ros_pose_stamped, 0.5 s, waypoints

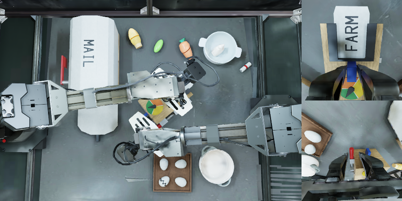R -21 -14 60, 8 -9 -99, 77 64 1, 34. L 89 -60 114, 4 -6 -100, -77 -64 1, 16. Camera -8 0 851, 11 -1 -99, 0 -100 1
right_pose: {position: {x: -0.0212, y: -0.0144, z: 0.0596}, orientation: {x: 0.426, y: 0.903, z: -0.021, w: 0.055}}
right_gripper: {position: 0.0336}
left_pose: {position: {x: 0.0888, y: -0.0598, z: 0.1145}, orientation: {x: 0.904, y: -0.426, z: 0.033, w: 0.020}}
left_gripper: {position: 0.0157}

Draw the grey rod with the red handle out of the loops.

right_pose: {position: {x: -0.0260, y: -0.0179, z: 0.0514}, orientation: {x: 0.425, y: 0.903, z: -0.027, w: 0.063}}
right_gripper: {position: 0.0329}
left_pose: {position: {x: 0.0918, y: -0.0617, z: 0.1125}, orientation: {x: 0.906, y: -0.421, z: 0.041, w: 0.019}}
left_gripper: {position: 0.0000}
